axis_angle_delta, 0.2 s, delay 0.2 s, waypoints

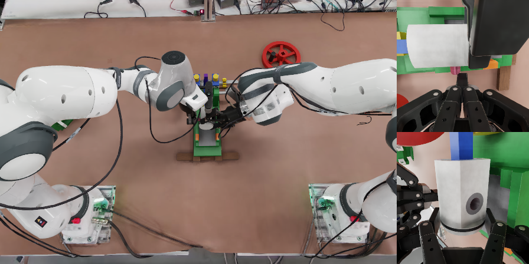R 306 16 117, -10 80 -59, -9 -60 -80, 60. L 325 70 122, -18 -12 -98, -98 3 17, 0. Camera -47 30 1042, 33 2 -94, -1 -100 -3

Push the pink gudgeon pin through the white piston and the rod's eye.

right position: -0.1 0.0 0.1; gripper: 1.9
left position: 0.9 -1.6 -0.7; rotation: 0.27 0.24 -0.93 0.5; gripper: 0.0
